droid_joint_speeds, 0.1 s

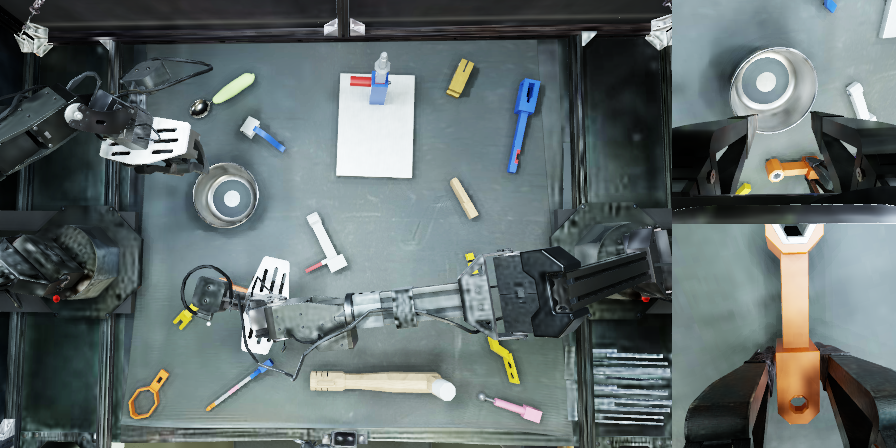R joints 8 49 -35 -7 59 25, -63 148 27, 7 31 -95, 97 -24 -1, 22. L joints 49 -20 39 -23 62 -29, 145 237 148, -12 -35 -93, -5 -93 36, 40. Camera 1 -7 855, 8 2 -100, 0 -100 -2

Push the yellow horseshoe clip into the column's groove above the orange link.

[0.00, -0.03, -0.01, 0.00, 0.03, 0.00, 1.00, 0.00, 0.00, 0.00, 0.00, 0.00, 0.00, 0.36]
